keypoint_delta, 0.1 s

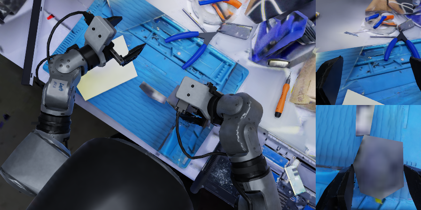R 67 689 117, -52 82 24, 42 0 91, 58. L -63 642 268, 72 33 61, 65 -4 -75, 80. Camera 752, 0 99 16, 100 0 0

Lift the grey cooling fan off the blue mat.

R501500499516498539481498464 L500500500497500503503500497
